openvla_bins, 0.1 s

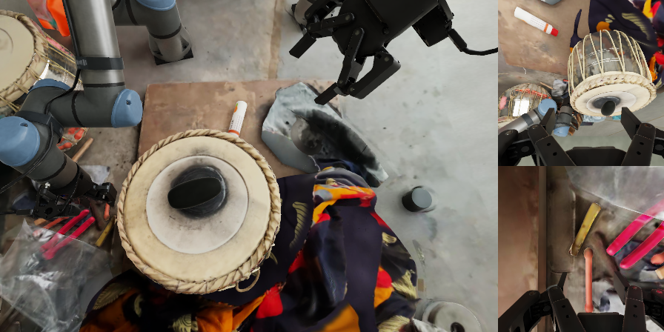R -409 102 710, 0 50 87, -100 5 -3, 62. L 83 -129 382, -61 47 64, 34 88 -32, 84. Camera 755, 1 -35 -94

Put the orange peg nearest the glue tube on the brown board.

128 130 131 128 128 128 71 128 128 128 128 128 128 245
